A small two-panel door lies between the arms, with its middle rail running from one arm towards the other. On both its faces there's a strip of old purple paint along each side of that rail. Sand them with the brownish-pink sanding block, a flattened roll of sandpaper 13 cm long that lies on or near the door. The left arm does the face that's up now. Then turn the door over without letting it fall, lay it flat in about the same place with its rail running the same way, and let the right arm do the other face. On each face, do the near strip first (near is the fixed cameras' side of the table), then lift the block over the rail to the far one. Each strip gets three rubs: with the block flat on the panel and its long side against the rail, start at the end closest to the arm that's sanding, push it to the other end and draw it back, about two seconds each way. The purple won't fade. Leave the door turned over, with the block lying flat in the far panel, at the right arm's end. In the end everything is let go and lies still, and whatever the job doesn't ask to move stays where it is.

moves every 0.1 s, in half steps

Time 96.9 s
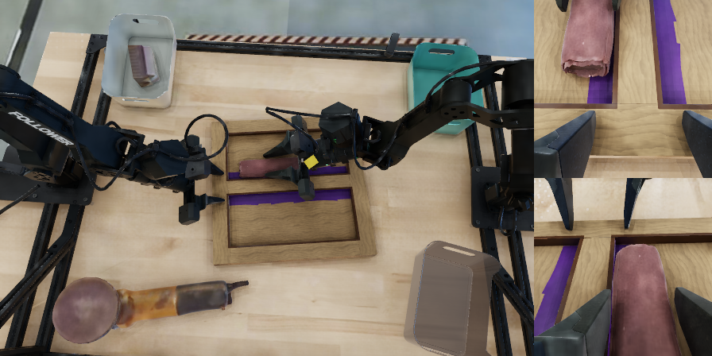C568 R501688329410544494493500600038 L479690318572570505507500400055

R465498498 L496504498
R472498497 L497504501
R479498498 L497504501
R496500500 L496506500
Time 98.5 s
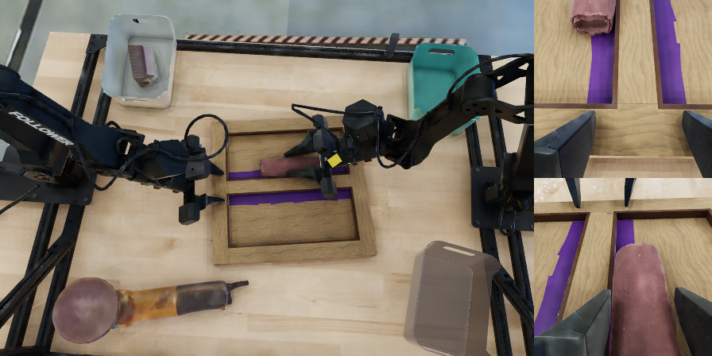C568 R514688330411546494494500600038 L479690318572570505507500400055

R535502502 L496504500
R535502502 L496506500
R534500503 L497504501
R533502501 L497504501
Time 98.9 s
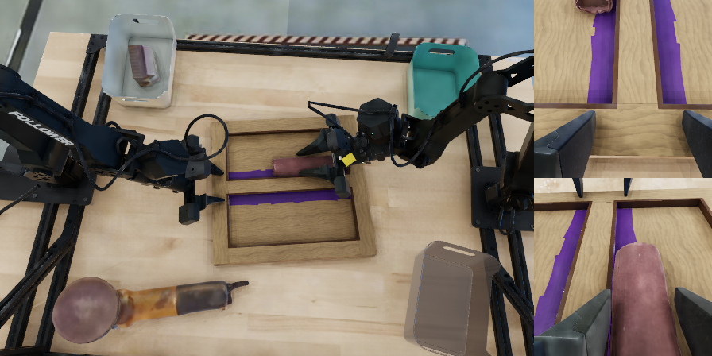C568 R521688331411546494494500600038 L479690318572570505507500400055

R533502501499500497490 L497504501
R530502499 L496506500
R522500500500500496490 L496506500
R511500501 L496504500
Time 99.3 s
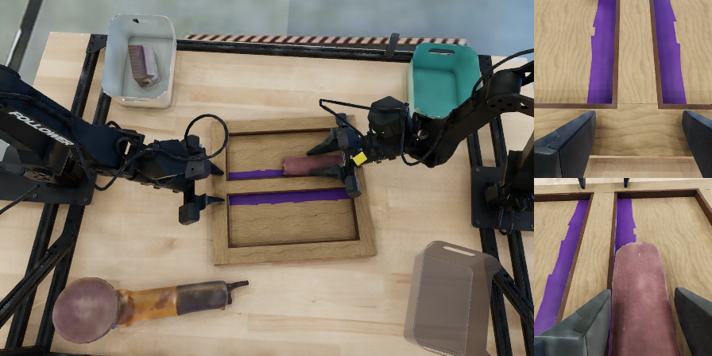C568 R526688331412547494494500600038 L479690318572570505507500400055

L496504498
L496506500
hold
L496506500
L495506502
L496504500
L496504500
L497504501
R492498498 L498506499
R485498499 L496506500
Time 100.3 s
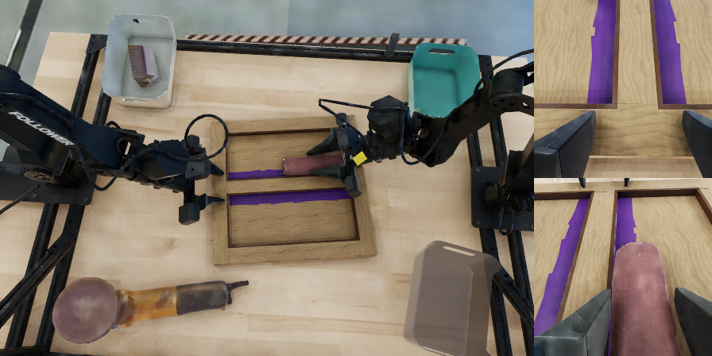C568 R525688331412548494493500600038 L479690318572570505507500400055

R474498498 L496506500
R467498499 L496506500
R466498497 L496506500
R466498497 L496506500
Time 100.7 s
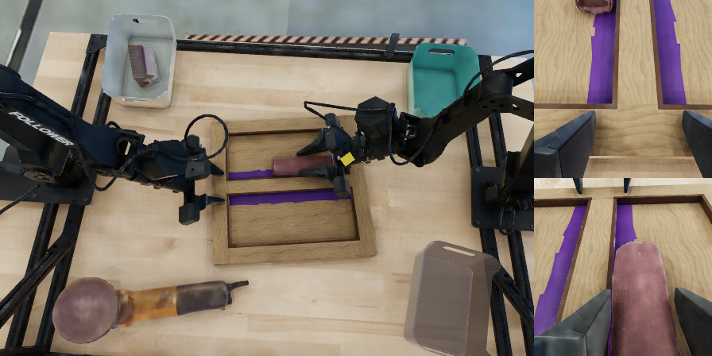C568 R519689331413548494494500600038 L479690318572570505507500400055

R465498498501500498490 L496506503
R465498498 L496506498
R466498497 L494508499
R468500497 L496506500
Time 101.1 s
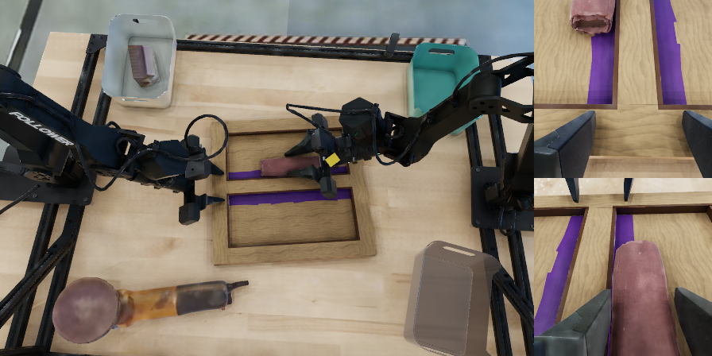C568 R513689330413549494493500600038 L479690318572569505507500400055

R466498497 L496506500
R465498498501500498490 L495508502
R466498497 L496506500
R466498497 L496506500
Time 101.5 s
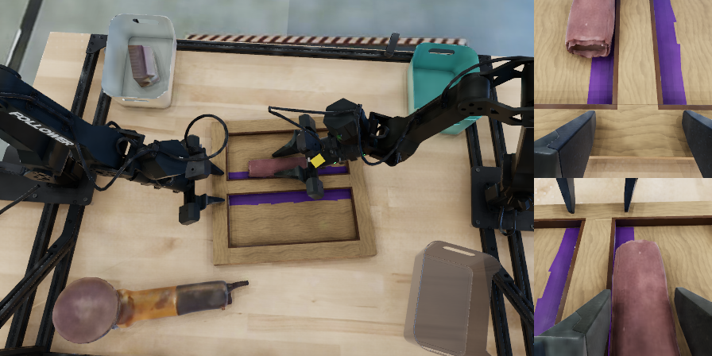C568 R506689330414550495493500600038 L479690318572569505507500400055

R466498497 L496506500
R464496496 L496506500
R466498497 L496504500
R466500497499500497490 L497504501
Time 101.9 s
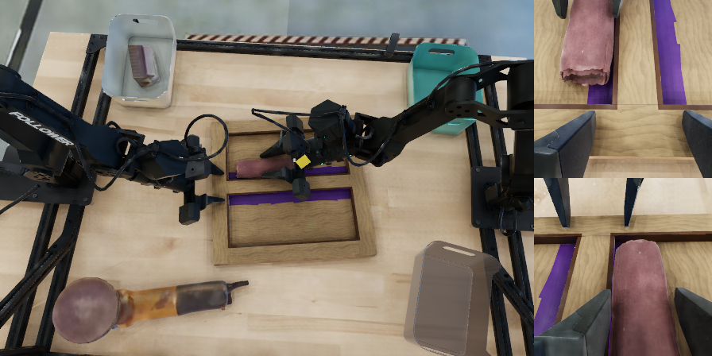C568 R499689329414551495493500600038 L479690318572569505507500400055

R472498497 L497506501
R479498498 L496506500
R496500500 L496504500
R508500502 L496506500
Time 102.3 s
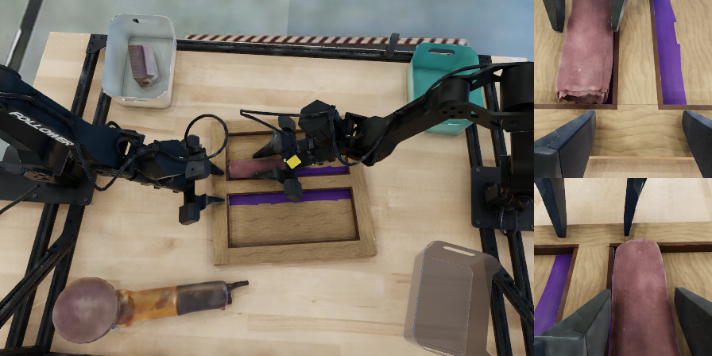C568 R497689329414551495494500600038 L479690318572569505507500400055

R524502501 L496506500
R531502500 L496506500
R535502502 L496506500
R533500501 L496506500
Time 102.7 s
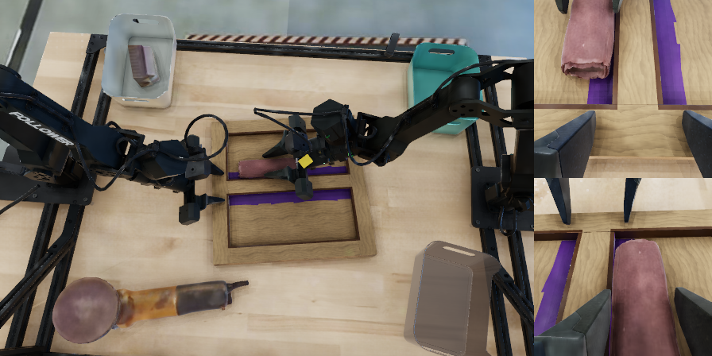C568 R502689329414551495494500600038 L479690318572569505507500400055

R532500503 L496504500
R533502501 L496506500
R535502502501500498490 L496506500
R535502502 L496506500
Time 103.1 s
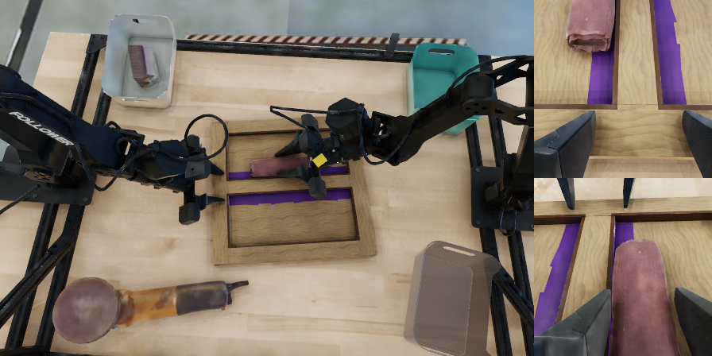C568 R509689330415552495494500600038 L479690318572569505507500400055

R535502502 L495506502
R532500503 L496506500
R533500501 L496506500
R533502501 L496504498
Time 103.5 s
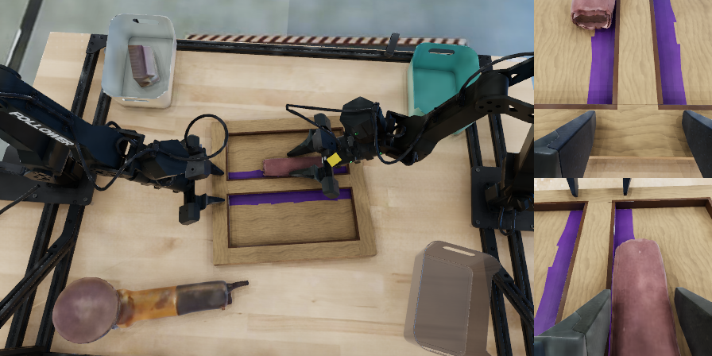C568 R516689330415552495494500600038 L479690318572569505507500400055

R533502501 L496506500
R533502501499498497490 L496506500
R534500503 L496506500
R533500501 L496506500
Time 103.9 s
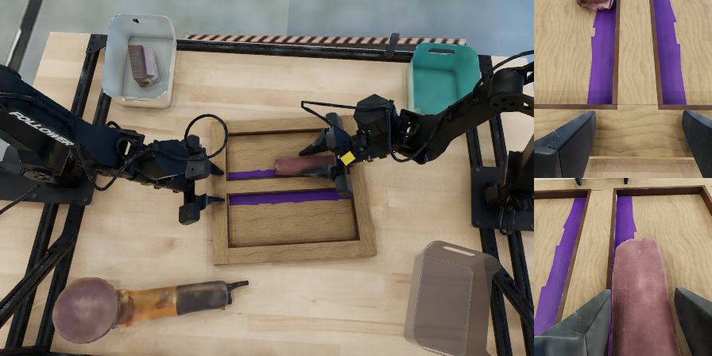C568 R522689331415553494494500600038 L479690318572569505507500400055

R527500500501500498490 L496504500
R522500500 L496506500
R512500499 L496506500
R504500500 L496504500
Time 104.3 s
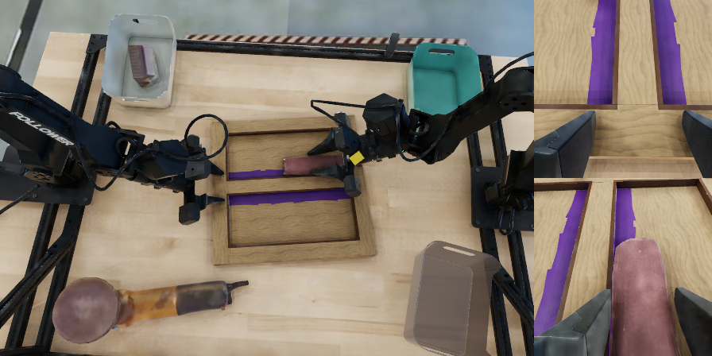C568 R526689331416553495494500600038 L479690318572569505507500400055

L496506500
L496506500
L497504501
L497504501
L496504500
L496506500
R492498498 L497506501
R484498497 L496504500
R474498498499500497490 L496506500
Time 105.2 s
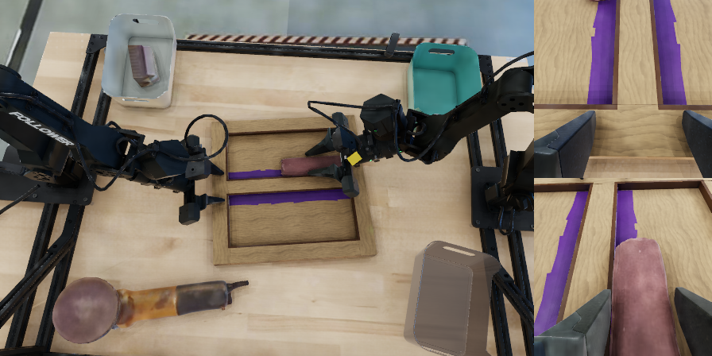C568 R524689331416554494493500600038 L479690318572569505507500400055

R467498499 L495506502
R465498498 L497504501
R465500498 L496506500
R468500497 L496506500
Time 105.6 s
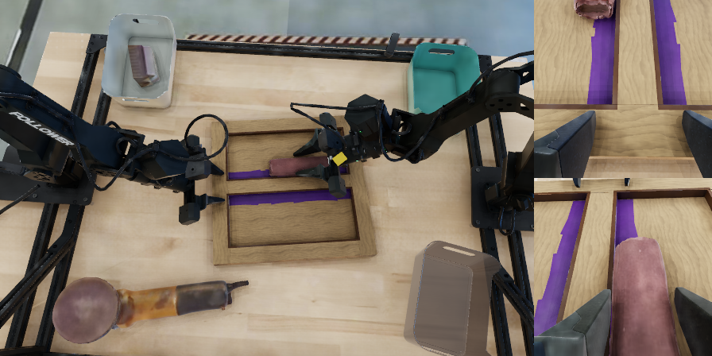C568 R517689330416554494493500600038 L479690318572569505507500400055

R465498498501500498490 L496506500
R465498498 L496504500
R465500498 L496506500
R465498498 L496506500
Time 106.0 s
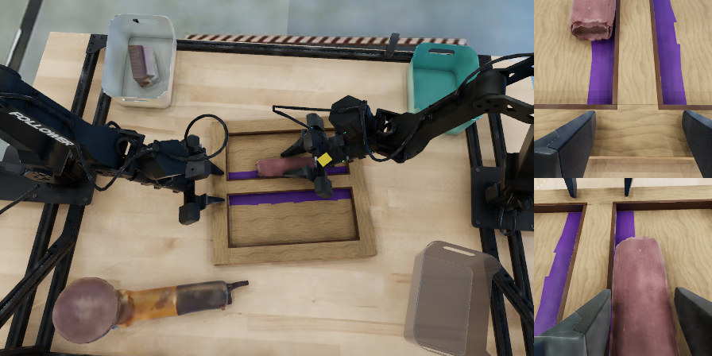C568 R511689330417555494493500600038 L479690318572569505507500400055

R465498498 L496504500
R468500497 L496506500
R466496501501500498490 L498504499
R465498498 L496506500
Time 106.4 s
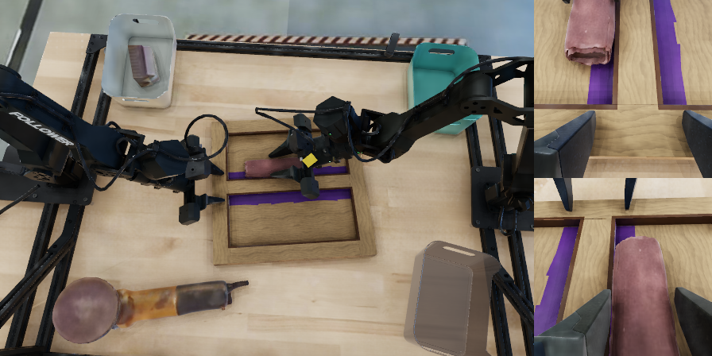C568 R504689329417556494493500600038 L479690318572569505507500400055

R465498498 L497504501
R467500499 L497504501
R467500499 L496506500
R471498499501500498490 L496506500
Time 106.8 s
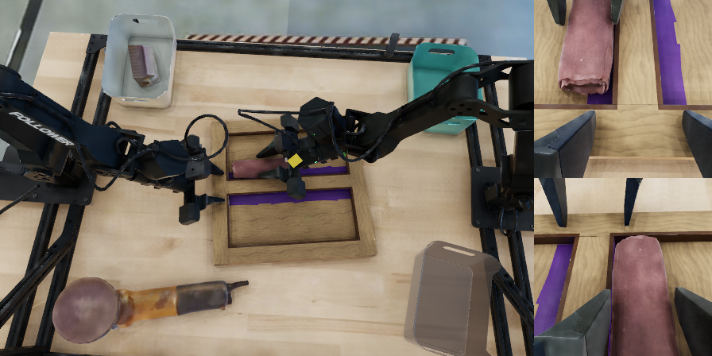C568 R498689329418557494493500600038 L479690318572569505507500400055

R479500498 L495506502
R496500500 L496506500
R511502501 L496504500
R523502503 L496506500
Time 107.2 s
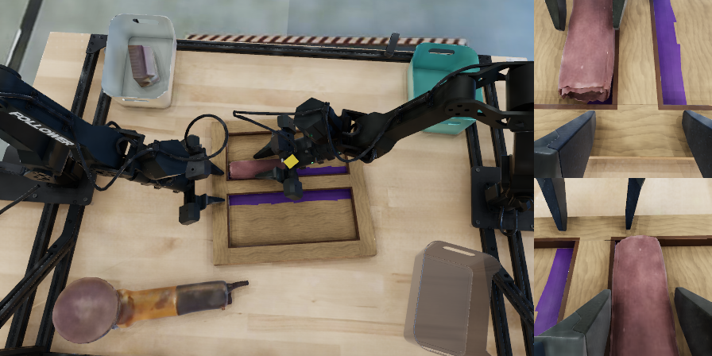C568 R498689329418557494493500600038 L479690318572569505507500400055

R530502503 L496506498
R534500503 L496504500
R534500503 L496506500
R532500503 L496506500
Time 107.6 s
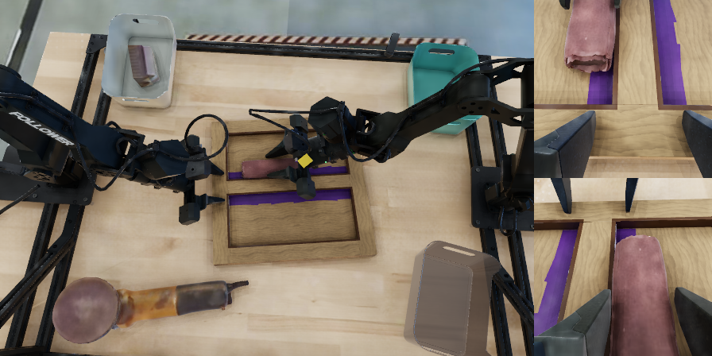C568 R504689329418557494493500600038 L479690318572569505507500400056

R532502503499500497490 L496504500
R534500503 L493508501
R534500503 L496506500
R532502503 L496506500
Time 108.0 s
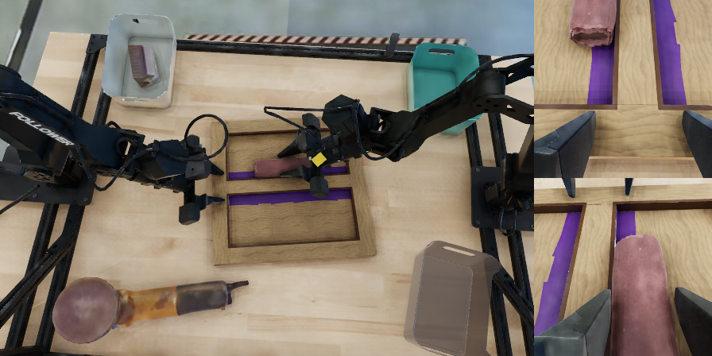C568 R511689330419558494493500600038 L479690318572569505507500400056

R534504503 L497504501
R534500503 L496506500
R533500501 L496506500
R534500503 L496504500
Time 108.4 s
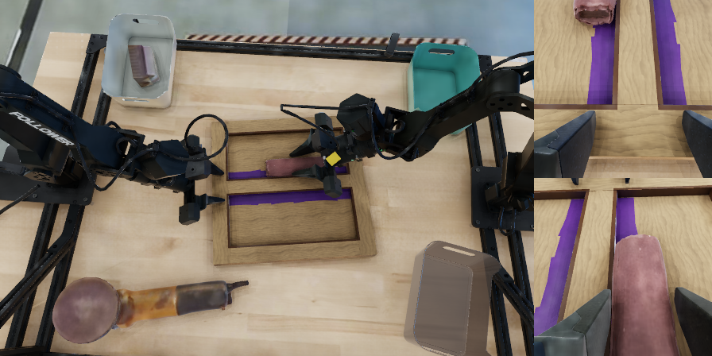C568 R517689330419558494493500600038 L479690318572569505507500400056

R534502503 L496506500
R532500503 L496506500
R532500503 L496504498
R526500502 L496506500
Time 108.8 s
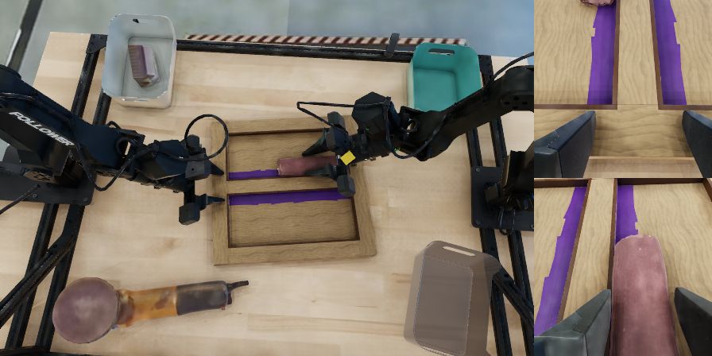C568 R524689331419558494493500600038 L479690318572569505507500400056

R521502502 L496506500
R513500502 L496506500
R504500502 L496506500
L496506500
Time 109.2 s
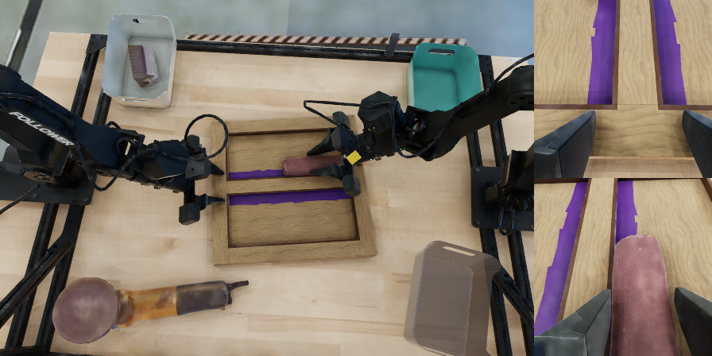C568 R526689331419558494493500600038 L479690318572569505507500400056

L494506499
L496504500
L496506500
L497506501
L496504500
L496506500
L496506500
L497504501
L496506500
R502500501501500498519 L496506500
R500500500501500498519 L496506500
R499500502500502500517 L496506500
L496504500
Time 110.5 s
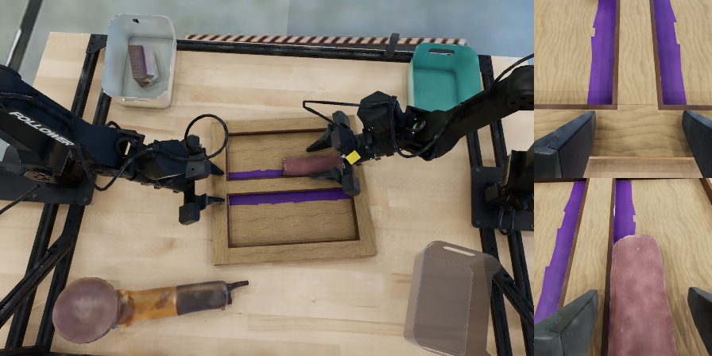C568 R526689331419558495494500600055 L479690318572569505507500400056

L496506500
L496506503
L497504501
R512490499 L485494499
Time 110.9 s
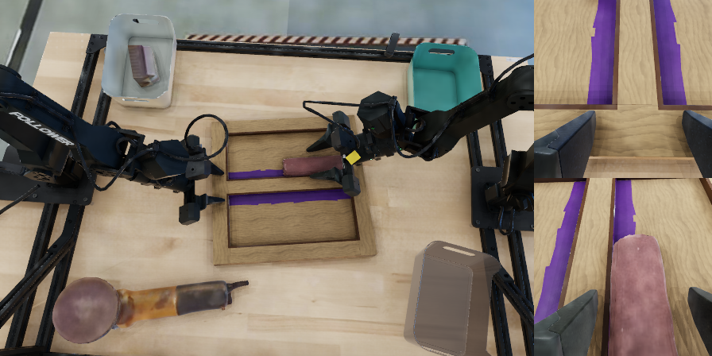C568 R526688331419558495494500600055 L479690318571570505507500400056

R521482502 L476484499
R541464502 L463460498
R556450503 L453440497
R567442504 L441428498
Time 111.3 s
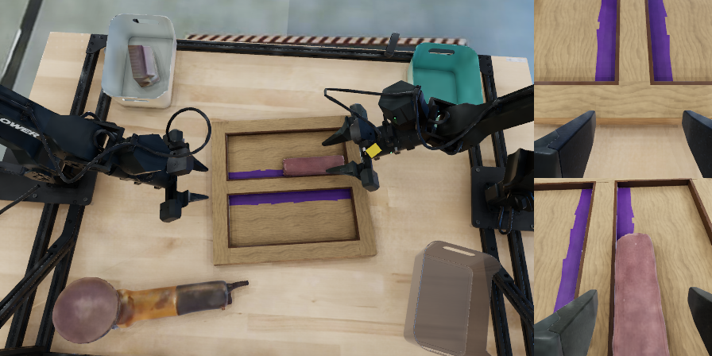C568 R535680332419558495494500600055 L470682318570571504506500400056

R571436506 L438422499
R561442503 L445428498
R553452502501498498500 L454440498
R535466502 L471458499
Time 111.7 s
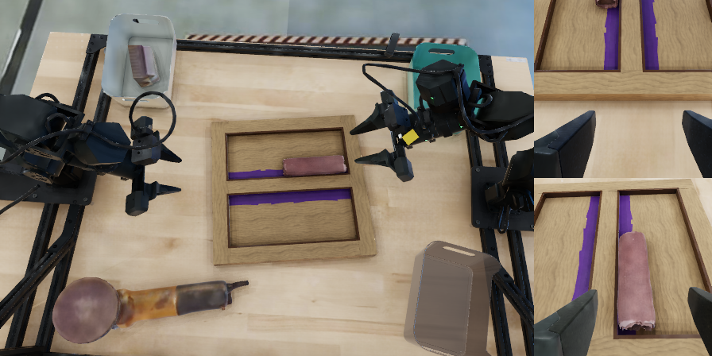C568 R546670332419558495494500600055 L460669317570571504506500400056

R521478502 L482474500
R508490502 L493488501
R500494500 L497494501
L503496499
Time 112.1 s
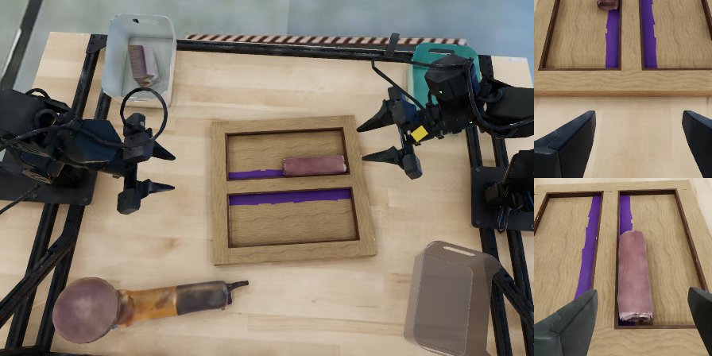C568 R548668332419558495494500600055 L458667317570571504506500400056

L503496499
hold
hold
hold
hold
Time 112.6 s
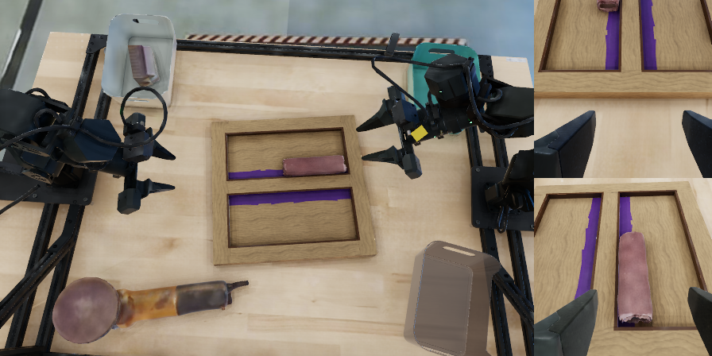C568 R548668332419558495494500600055 L459667317570571504506500400056

hold
hold
hold
hold
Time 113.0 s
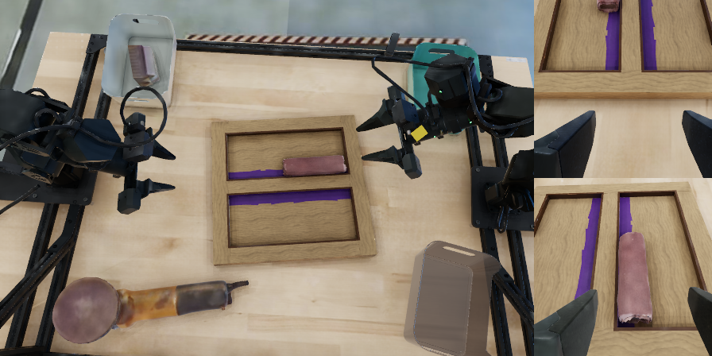C568 R548668332419558495494500600055 L459666317570571504506500400056

hold
hold
hold
hold
